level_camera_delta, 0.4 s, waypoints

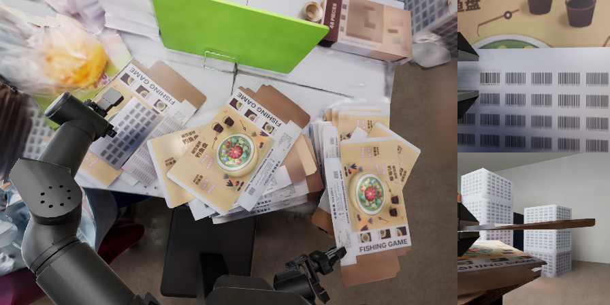R 582 804 -276, 92 -1 40, 1 100 -1, 4. L -326 894 191, 0 100 0, 81 0 -59, 33. Camera 939, 16 98 13, 99 -17 0

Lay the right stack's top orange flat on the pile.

R468473589501445501496 L500500500500500500501
